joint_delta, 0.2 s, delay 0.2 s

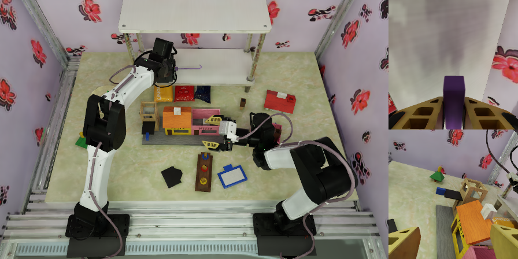R joints 21 90 24 56 -56 -29, 268 -54 163, 21 97 -9, 92 -17 36, 60. L joints -24 132 115 -30 -5 -107, 570 79 134, 66 -17 -73, 74 0 67, 15. Camera -166 -4 952, 49 -1 -87, -1 -100 0

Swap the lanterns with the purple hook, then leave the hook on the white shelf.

R500500500500500500499 L511542529491509507485
